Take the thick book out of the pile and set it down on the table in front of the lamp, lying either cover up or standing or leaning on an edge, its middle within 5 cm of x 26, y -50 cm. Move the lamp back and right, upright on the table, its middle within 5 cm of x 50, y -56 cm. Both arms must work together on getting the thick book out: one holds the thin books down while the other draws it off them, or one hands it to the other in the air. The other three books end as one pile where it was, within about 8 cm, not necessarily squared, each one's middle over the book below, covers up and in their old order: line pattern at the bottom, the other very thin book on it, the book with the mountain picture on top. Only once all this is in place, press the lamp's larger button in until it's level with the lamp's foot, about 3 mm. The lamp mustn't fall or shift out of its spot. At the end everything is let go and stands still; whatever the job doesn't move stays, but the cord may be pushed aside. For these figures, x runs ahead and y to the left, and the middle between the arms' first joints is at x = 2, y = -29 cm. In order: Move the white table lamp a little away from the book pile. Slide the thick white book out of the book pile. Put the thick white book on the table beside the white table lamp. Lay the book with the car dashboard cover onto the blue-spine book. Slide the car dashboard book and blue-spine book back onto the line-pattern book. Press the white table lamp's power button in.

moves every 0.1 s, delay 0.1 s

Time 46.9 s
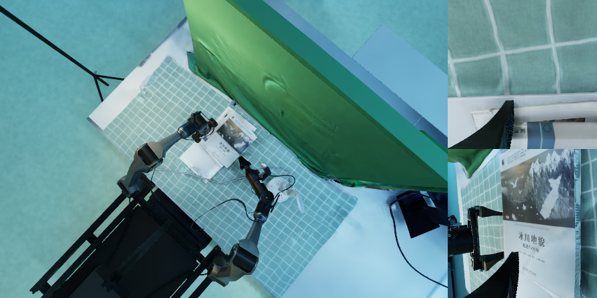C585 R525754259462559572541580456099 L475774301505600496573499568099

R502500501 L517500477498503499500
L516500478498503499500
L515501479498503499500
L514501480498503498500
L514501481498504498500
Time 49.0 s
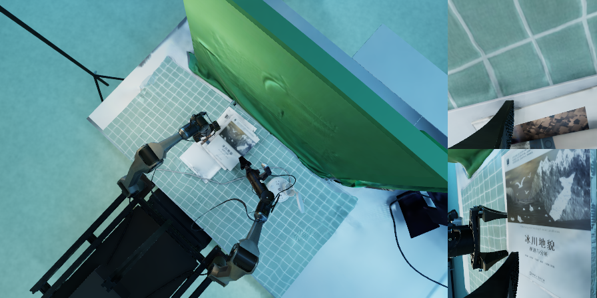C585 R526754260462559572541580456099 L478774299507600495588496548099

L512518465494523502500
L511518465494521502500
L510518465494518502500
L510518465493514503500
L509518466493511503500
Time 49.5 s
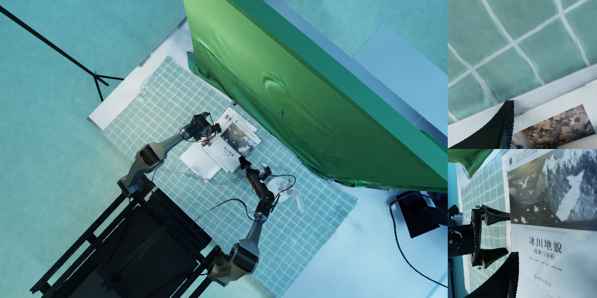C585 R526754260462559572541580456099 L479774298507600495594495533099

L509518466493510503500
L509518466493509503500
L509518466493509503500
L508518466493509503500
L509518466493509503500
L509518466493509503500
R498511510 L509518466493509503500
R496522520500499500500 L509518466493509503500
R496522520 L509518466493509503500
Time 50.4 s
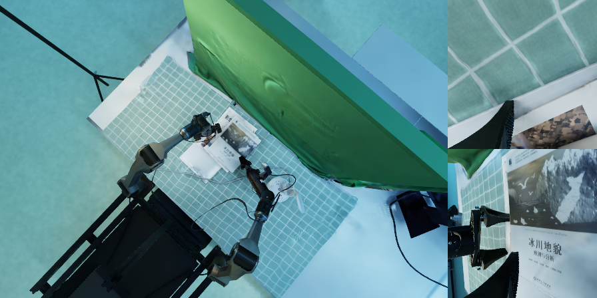C585 R526756261462559572541580456099 L479774298507600495595495532099

R493522522 L509518466493509503500
R492520524 L509518466493509503500
R490517524 L509518466493509503500
R488515521 L509518466493509503500
R484507520501500500500 L509518466493509503500
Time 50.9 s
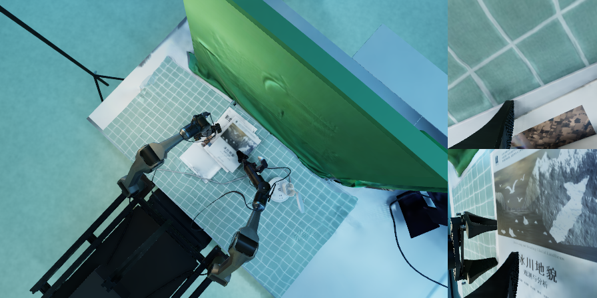C585 R523765268461559571542580457099 L479774298507600495595495532099

R479506519 L508518466493509503500
R470502515500498503500 L508518466493509503500
R463498511501496504500 L509518466493509503500
R475488507502497504500 L509518466493509503500
R480477506503498503500 L509518466493509503500
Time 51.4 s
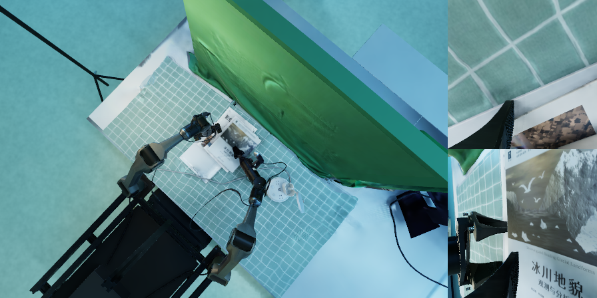C585 R519765273460558571542581459100 L479774298507600495595495532099

R484464506503499502500 L509518466493509503500
R488451507504500502500 L509518466493509503500
R484437509504499502474 L509518466493509503500
R481422512505499502474 L508517467493509503500
R478425514507498502460 L507516469493508503500
R476432515510498503473 L507516468493508503500
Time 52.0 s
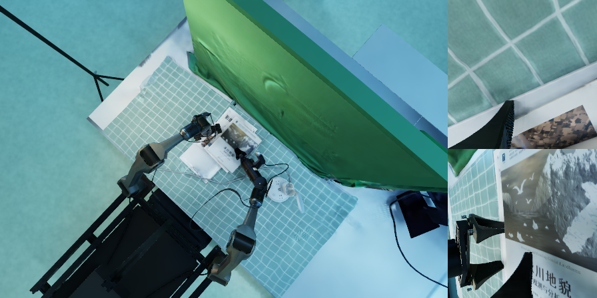C585 R520761272462563568542577452072 L479774298507600495595495532099

R467436521510497503485 L508516467494509503500
R459438526509497503500 L509515466494509503500
R460446524508498504500 L509515466493509503500
R461456519507497504500 L509515465493509503500
R463465515507497504500 L509515465493509502500
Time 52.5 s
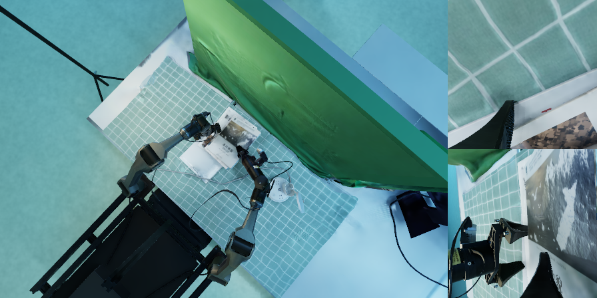C585 R519749276462561570543578455052 L478775299506600495595496532099

R469471511506497504500 L510514465493509502500
R473474509505498504500 L510514465493509502500
R473474508505498504500 L510514465493509502500
R472474509505498504500 L510514465493509502500
R473474509505497503500 L510514465493509502500
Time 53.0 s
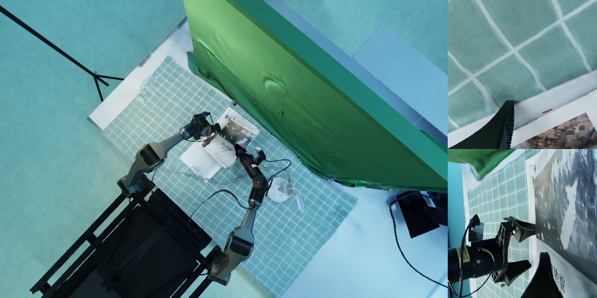C585 R518747277462560570543579456052 L478775299506600495595496532099

R469470510503492504500 L510514465493509502500
R465466511501487504500 L510514465493509502500
R464463513500489502500 L513510470493507500500
R466464514499493499500 L516505475493505498500
R471467512500497498500 L510499486496500497500
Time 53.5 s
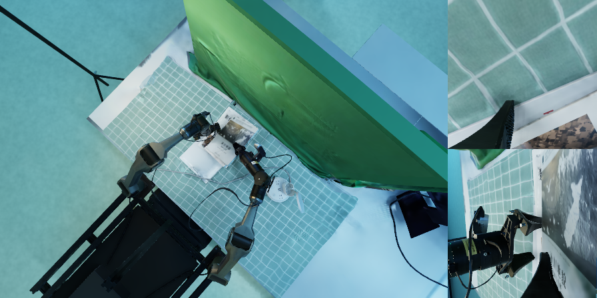C585 R516744279457563565546577456052 L478775299506600494594496533099

R476470509501498498500 L503492498499495497500
R480474507502499499500 L501489504501493496500
R484476506 L504489506502490497500
R486477505504500501500 L507488509503488497500
R488477504504500501500 L510486513505486497500
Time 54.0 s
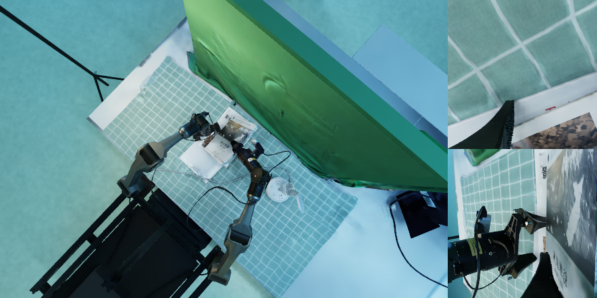C585 R514741280459567562550573453051 L478775298507599492592496538099

R490477504505500501500 L511486516506485497500
R489477505505500502500 L511487518508485497500
R489476505505500501500 L510489519508485498500
R489476505505500501500 L511490520509484499500
R489476505505500501500 L511491521509484499500
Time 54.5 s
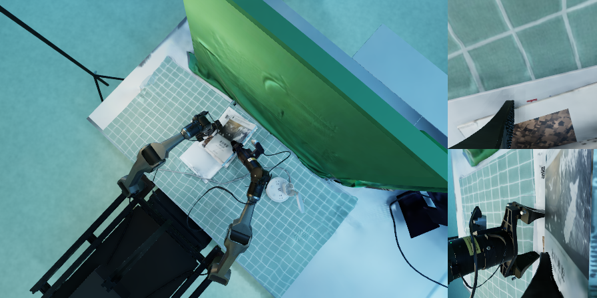C585 R514741280459568561550573453051 L482774301508600498584494553099

R489477505505499502500 L509492520509484499500
R489477505505499502500 L506493519508485498500
R490477505505500501500 L505494519508485498500
R490478505505500501500 L506495520508485498500
R491479505505500501500 L506498517507489498500
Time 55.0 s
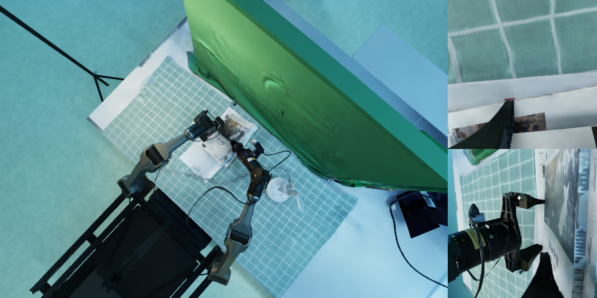C585 R513740280459568561550573453051 L485773304507600506574491567099

R490478505506500501500 L503501515505492499500
R491478505506500501500 L500506512503495500500
R491479505505500501500 L499510511502495500500
R490479505505500502500 L499509511502496499500
R490478505506501502500 L498512510502496500500
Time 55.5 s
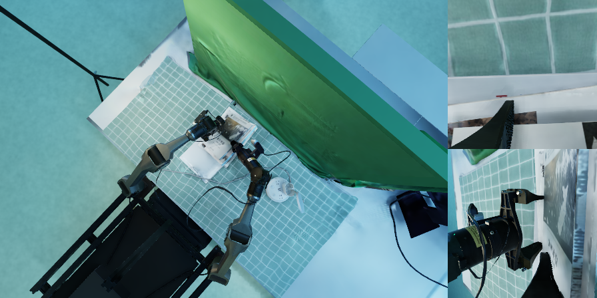C585 R513740280459568561550573453051 L485773305505599509571490570099

R490478505506501501500 L498514509502496500500
R490479505505500501500 L497517509502496501500
R490477506506500502500 L496519508501496501500
R490477506506500502500 L496522508501496502500
R490477506506500501500 L495523507500496502500
R490477506506500501500 L496522507500496502500
R490477506506500502500 L495522508501496502500
R490477506506500502500 L495522508501496502500
R490477506506500501500 L495522508501496502500
R490477506506500501500 L496522507501496502500
R490477506506500502500 L496522507501496502500
R490477506506500502500 L496522508501496502500
R490477506506500501500 L496522508500496501500
R490477506506500501500 L495522507500496501500
R490477506506500502500 L496522508501496502500
R490477506506500502500 L495522508501496502500
R490477506506500501500 L495522508501496502500
R490477506506500501500 L496522508500496502500
R490477506506500502500 L496522508500496502500
R490477506506500502500 L495522507501496502500
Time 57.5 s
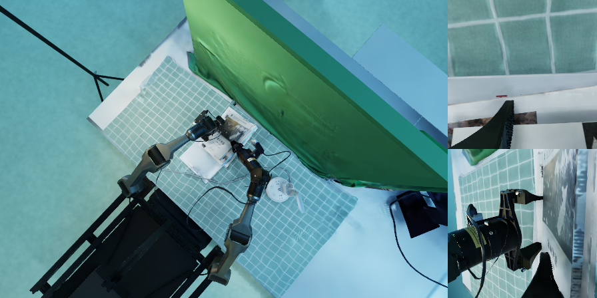C585 R513741280459568561550572453051 L485773305505599509571490570099

R490477506506500501500 L495522508501496501500
R490477506506500501500 L495522508501496502500
R490477506506500502500 L496522507500496501500
R490477506506500502500 L496522508501496501500
R490477506506500501500 L495522508501496502500
R490477506506500501500 L495522508501496502500
R490477506506500502500 L495522508501496501500
R490477506506500502500 L495522507500496501500
R490477506506500501500 L495522507500496502500
R490477506506500501500 L495522508501496502500
R490480504504500501487 L495522508501496502500
R491482502503500500487 L495522508501496502500
R492483501503500501482 L495522508500496502500
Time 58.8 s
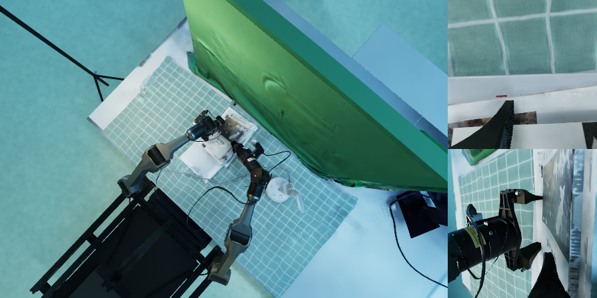C585 R514741280459568561550572452043 L485773305505599509571490570100

R493484500504500501488 L496522507500496501500
R493485500504500502485 L495522507500496502500
R493484501505500501490 L495522508501496502500
R491481503506500502476 L495522508501496502500
R489478505506500502480 L495522508501496502500
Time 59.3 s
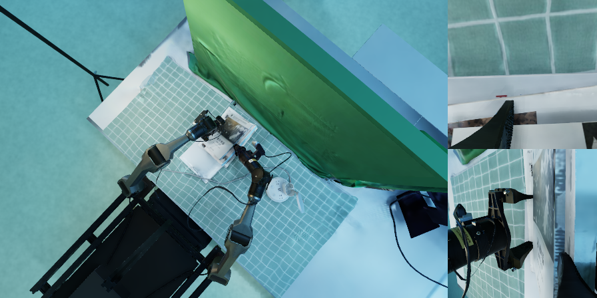C585 R515743278460570559551571451020 L485773305505599509571490570100

R489478505506500502481 L496522508500496501500
R489478505505500502481 L495522507500496501500
R489478505505500502490 L495522508501496502500
R489478505505500502490 L495522508501496502500
R489478505505500502490 L495522508501496502500
R489478505505500502490 L495522507500496502500
R490479505505500502490 L495522508500496501500
R492481504504501501490 L496522507500496501500
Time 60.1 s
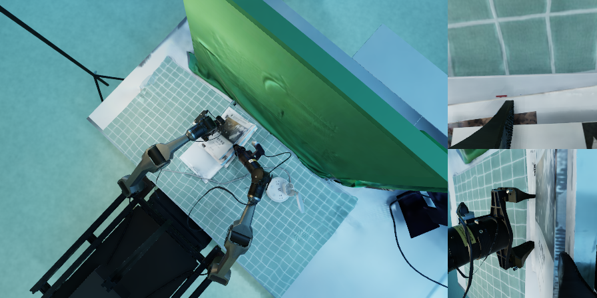C585 R514743278460569560551571452020 L485773305505599509571490570100

R495484504504501501490 L495522508501496502500
R495484504504501501490 L495522508501496502500
R495484504504501501490 L495522508501496502500
R503486493504501502490 L495522507500496502500
R510487482504501502490 L496522507500496501500
R517488473503502502490 L496522508501496501500
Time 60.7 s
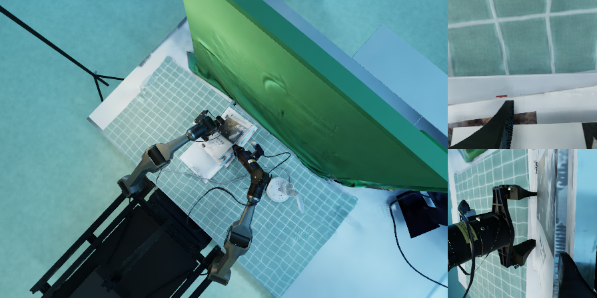C585 R514743277459569560551572452020 L485773305505599509571490570100

R523489469503502502490 L495522508501496502500
R526487466503503500490 L495522508501496502500
R526486463502505498490 L495522508501496502500
R520486474502505498490 L496522507500496501500
R518484473502505497490 L496522507500496501500
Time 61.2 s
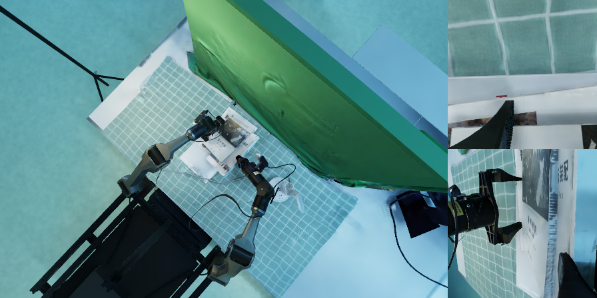C585 R519742263458569559550572451020 L485773305505599509571490570100

R517482469502506497490 L495522507500496502500
R515482473502505498490 L495522508501496502500
R515481470502506498490 L495522508501496502500
R515480467502507497490 L495522508501496502500
R513481470503507498490 L495522507500496502500
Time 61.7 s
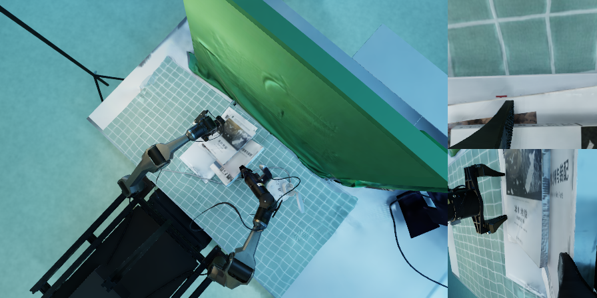C585 R523741250462572558549569447020 L485773306505599509571490570100

R514480469503507497490 L496522507500496501500
R515480467503507497490 L496522507500496501500
R513480471504507498490 L495522508501496502500
R509478469504508498490 L495522508501496502500
R505476466504510498490 L495522508501496502500
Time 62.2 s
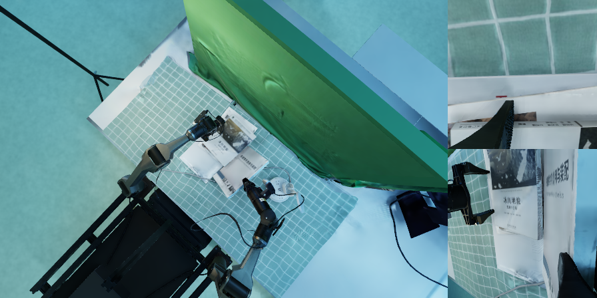C585 R526738236468574559547567442020 L485773306505599509571490570100

R502475465503510498490 L496522507500496501500
R500476464503511498490 L496522507500496501500
R501482462502512498490 L496522507500496502500
R501487460501512498490 L495522508501496502500
R503493459501511498490 L495522508501496502500
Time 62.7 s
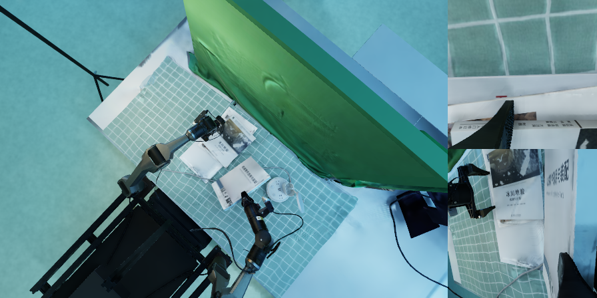C585 R523730221475573564541567438020 L485773306505599509571490570100

R503496458502511498490 L495522508501496502500
R504499458502511498490 L496522507500496501500
R503501458502511498490 L496522507500496501500
R502501459503510498490 L496522507500496501500
R501501459503509498490 L495522508501496502500
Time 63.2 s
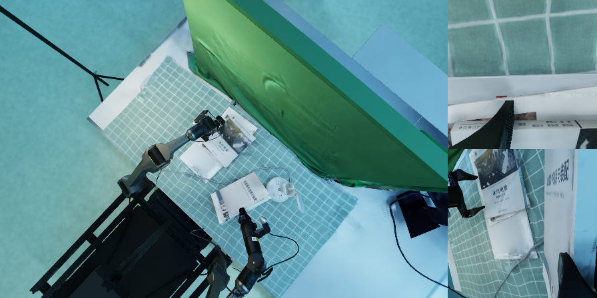C585 R521730202485573566533567433020 L485773306505599509571490570100

R499504459502509499490 L495522508501496502500
R498507460502508499490 L495522508501496502500
R497508465502507500490 L496522507500496501500
R498516470502505500490 L496522507500496501500
R498524473502505500490 L496522507500496501500
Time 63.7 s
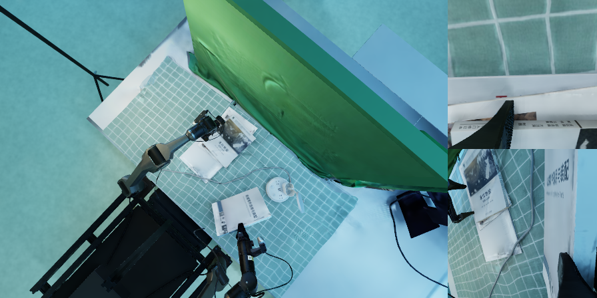C585 R520733185494573568526567431020 L485773306505599509571490570100

R500520482502503500490 L495522508501496502500
R500520491 L495522508501496502500
R501521499 L495522508501496502500
R503519501505501501490 L496522507500496501500
R505517500507502503490 L496522507500496501500
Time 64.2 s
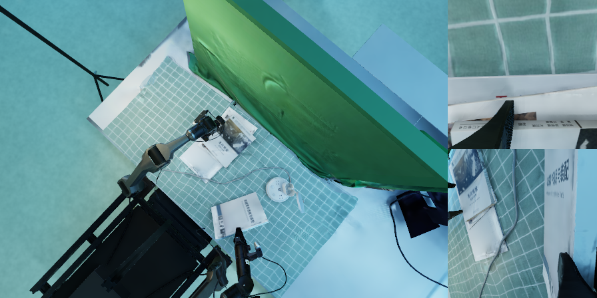C585 R518742179495572570525568431020 L485773306505599509571490570100

R505517500505501502514 L496522507500496501500
R504518500503500501511 L495522508501496502500
R503523496501500501519 L495522508501496502500
R503531491499500502510 L495522508501496502500
R502539488498500503517 L496522507500496501500
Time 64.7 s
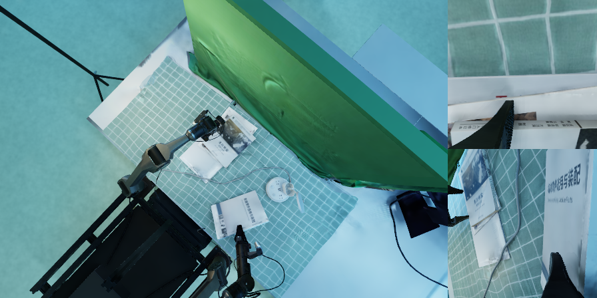C585 R521747180497566575525573436037 L485773306505599509571490570100

R500541488498500503512 L496522507500496501500
R498531491499499503506 L496522507500496502500
R496527493500499503510 L495522508501496502500
R494525495500499504510 L495522508501496502500
R493525495500499504506 L495522508501496502500
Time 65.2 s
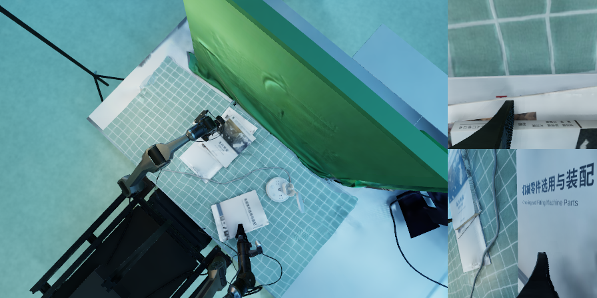C585 R523758177498568574525572435058 L485773306505599509571490570100

R493520496500499504500 L496522507500496501500
R491517498500498504507 L496522507500496501500
R491515499500498504507 L496522507500496501500
R490515499500498504500 L495522508501496502500
R491514498500498504500 L495522508501496502500
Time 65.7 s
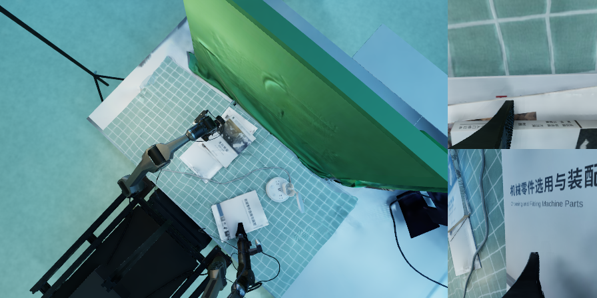C585 R524764176498568573524571434068 L485773306505599509571490570100

R490514499501498504505 L495522508501496502500
R489513500501498504505 L496522507500496501500
R489511500501498504500 L496522507500496501500
R489508500500498504500 L496522507500496501500
R489505500501498504500 L495522508501496502500
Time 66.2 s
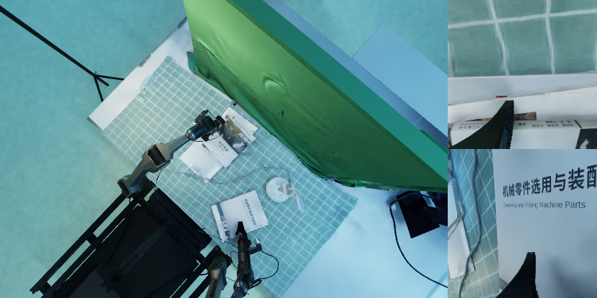C585 R524768176499568573524571434073 L485773306505599509571490570100

R488504500501498504500 L495522508501496502500
R488504500501498504500 L495522508501496502500
R488504500501498505500 L496522507500496501500
R488504500501497505500 L496522507500496501500
R488504500501497505500 L496522507500496501500
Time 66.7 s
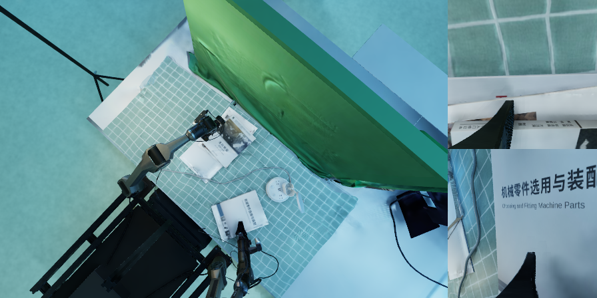C585 R524768176499568573524571434073 L485773306505599509571490570100

R488504500501497504500 L495522508501496502500
R488503500501497504500 L495522508501496502500
R488503500501497504500 L495522508501496502500
R488503500501498504500 L496522507500496501500
R488503500501498504500 L496522507500496501500
R488503500501497504500 L496522507500496501500
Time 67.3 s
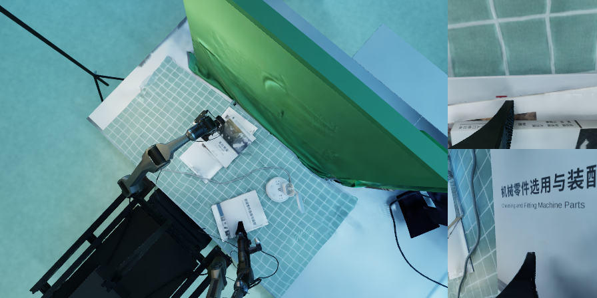C585 R524768176499568573524571434073 L485773306505599509571490570100

R488503500501497504500 L495522508501496502500
R488503500501497504500 L495522508501496502500
R488503500501497504500 L495522508501496502500
R488503500501497504500 L496522507500496501500
R488503500501497504500 L496522507500496501500
R489502500501498504500 L495522507500496501500
R490501500501498504500 L495522508501496502500
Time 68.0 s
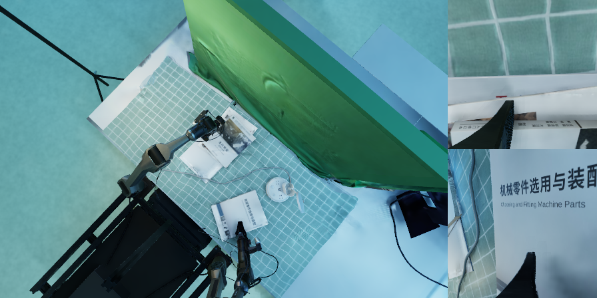C585 R524769176498568573523571434073 L485773306505599509571490570100

R492501500501499503500 L495522508501496502500
R493501500 L495522508501496501500
R494501500 L496522507500496501500
R494501500 L496522507500496501500
R494501500 L495522508501496502500
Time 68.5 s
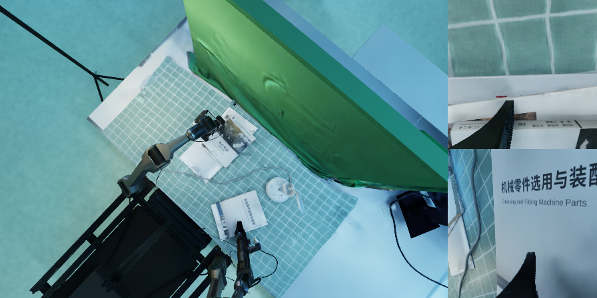C585 R523769176497568573523572434073 L485773306505599509571490570100

R497501490 L483528512500495506500
R500501481 L472535517500495510500
R503498472 L463537522500494512500
R505495468 L455538525500494514500
R511482480500497501500 L449538527499495515500
R515472492 L444537530500495515500
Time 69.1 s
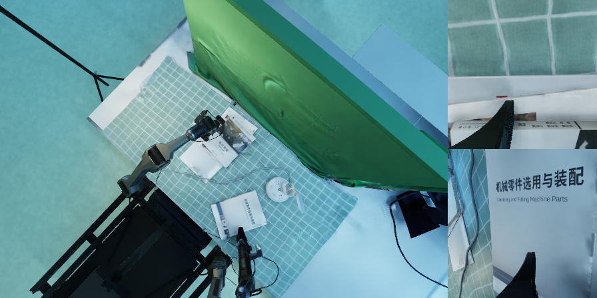C585 R525767168496567574522573436073 L485773306505599509569490572100

R512478498 L446536529500496515500
R513475501 L443536530500497515500
R500500500500500500500 L500500500500500500500
R500500500 L500500500500500500500
R499503499 L499504502
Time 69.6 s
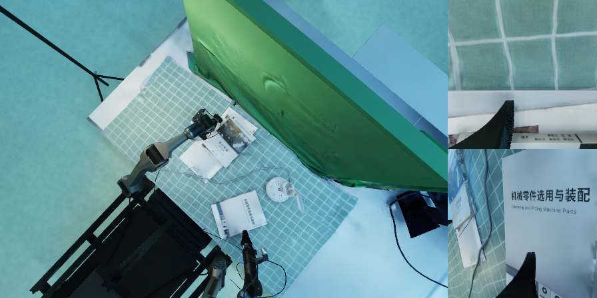C585 R528759168494566575523574437073 L482773307504600509568491573099

R502502498 L498505503
R502502498 L497505503
R502502498 L497505503500498502500
R502502498 L496505503500498502500
R501498499493496501500 L494492505502498495500
R499494501487490502500 L491479506504497489500
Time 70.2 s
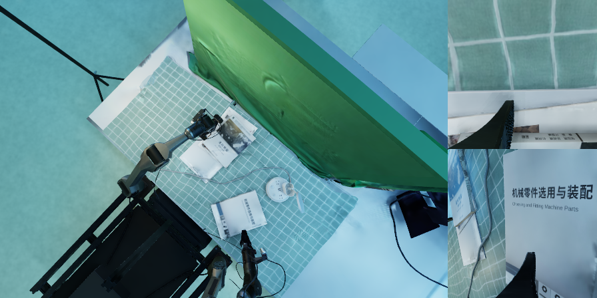C585 R528759169493565575524574437073 L482773307504600509569491571099

R502492508483488500506 L480471510505495487500
R505492514482487499506 L472464517505494487500
R507494513486492497500 L475466522505494489500
R513496520487494495500 L473468523505494491500
R515497528488494493500 L471470521504494492500
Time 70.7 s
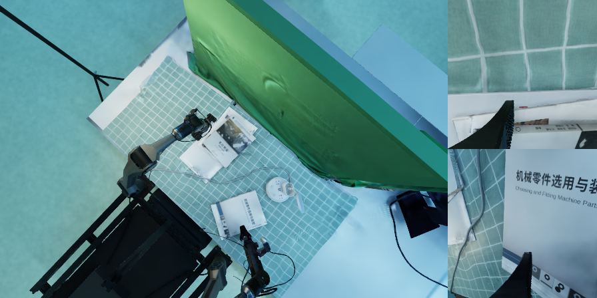C585 R527756174480578560535563430078 L475767307515598510565483574099

R519497535488494491500 L468471520504494492500
R520500538490496491507 L468470520504494492500
R521501540491497491507 L468470521504493493500
R521502541493498491500 L468471520504493493500
R518501532495499492500 L475475517504494494500
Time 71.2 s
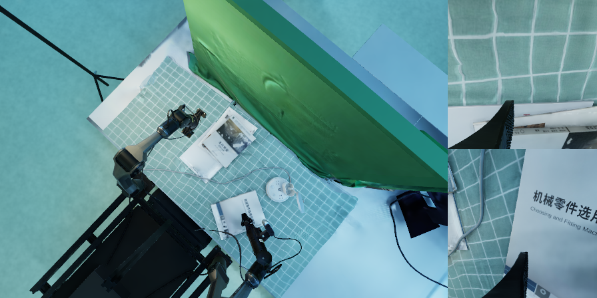C585 R530755189480586547547550428085 L465759310522597511560478577099

R518502533497500492500 L474475517504495494500
R518502537498500491500 L472474517504494494500
R520502543498499490500 L469472517504494494500
R518501535499500491500 L473475517504494495500
R517501536499500492505 L482482513504496497500
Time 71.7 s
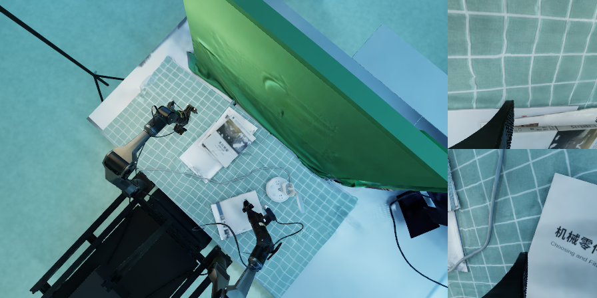C585 R533756204485590542554543428085 L456753314528595512554474580099

R516501539500500492505 L489487509504497498500
R517501545501500491500 L492490507503497499500
R515501536501500492500 L492490508503497499500
R514501537502500492500 L493489509504497499500
R514501541503500492500 L493489508504497499500
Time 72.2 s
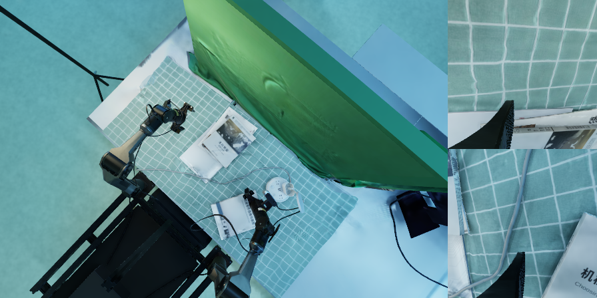C585 R536757218490591540559538429089 L453751315529595513553473581099

R515500547503500491500 L493489508504497499500
R513499538503501492500 L493489509504497499500
R511499538504501492505 L493489509504497499500
R510500542505500492505 L493489509504497499500
R510500548506500492500 L493489509504497499500
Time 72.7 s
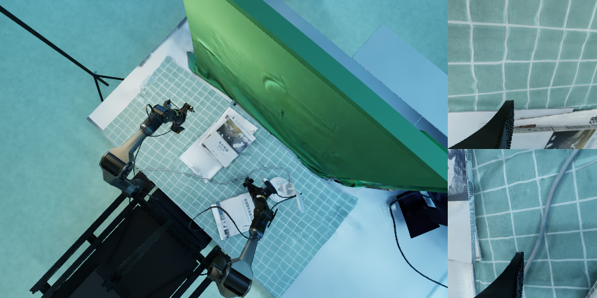C585 R538758232495591541563535431092 L453752314529595513553473581099

R509499540505500493500 L493489509504497499500
R508498540505500493500 L493489509504497499500
R506498543506500493500 L495491508503498499500
R505498548507500493500 L496494506
R504498540507500494500 L497497504
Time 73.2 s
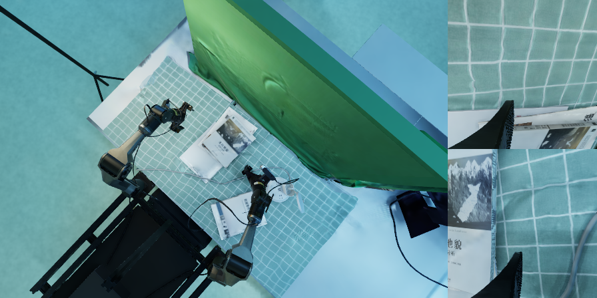C585 R538760248499590544567534434093 L453749315530594515552471580099

R503497540507500494500 L498497504
R501496543508500494500 L498497504
R500496549509500494500 L498497503
R499496540508500495500 L499497503
R497495539509500495506 L499497503
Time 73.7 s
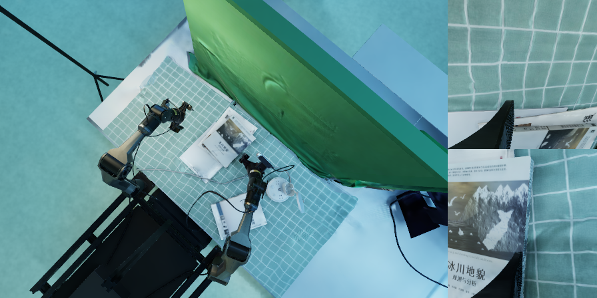C585 R535761263502587550570534437093 L452749315530594515552471581099

R495494541510500495507 L499497503
R493493547511500495500 L499498503
R494494539510500496500 L499497503
R493506529507500496500 L499498503
R493518521506501497500 L499498503
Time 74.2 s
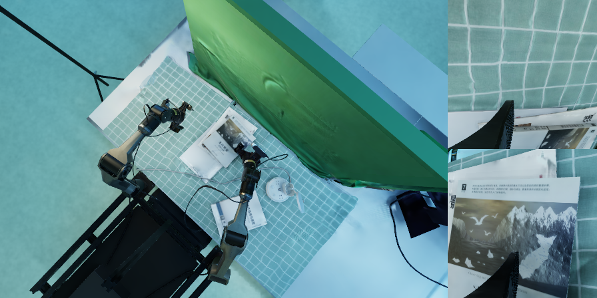C585 R530762277503583556572537442099 L452749315530594515552471581099

R491522519505501497500 L499497503
R490523518504501497500 L499497503
R485513517504501498500 L499498503
R483503519504501498500 L499498503
R480500520504501498500 L499497503
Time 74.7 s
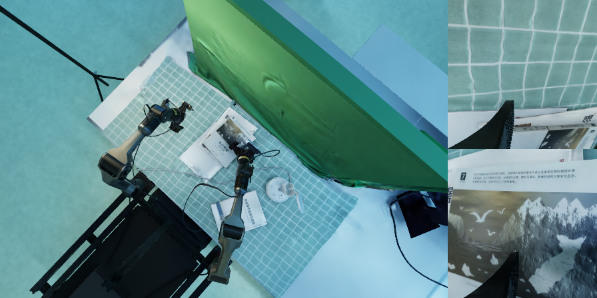C585 R524771282504582558573537443099 L452749316530594515552471581099

R477501519503501499500 L499497502
R476501518 L499498502
R474501517 L499498503
R469501518 L499498503
R464501519 L499498502
